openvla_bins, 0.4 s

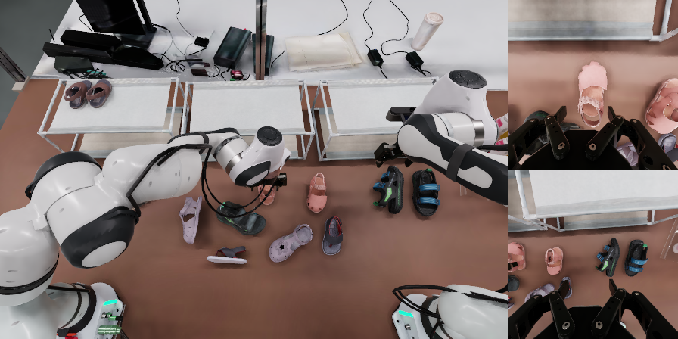R 434 -15 864, 0 46 89, 100 0 0, 85. L 40 73 1033, 0 46 89, 100 -2 2, 85. Camera 1012, 0 -46 -89

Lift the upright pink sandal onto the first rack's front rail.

128 128 128 128 128 128 253 128 135 141 128 128 128 255
